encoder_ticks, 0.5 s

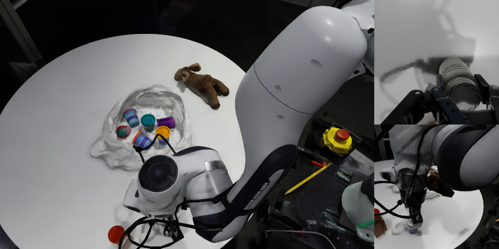R joints 16 31 17 -125 -21 154 -11, 454 319 57, 0 0 -100, -87 50 0, 47. Camera 304 468 866, 28 -47 -84, -86 -51 0
2234,2398,2239,630,1807,3799,1925,47

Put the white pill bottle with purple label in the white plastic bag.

2199,2320,2284,611,1853,3738,1888,7
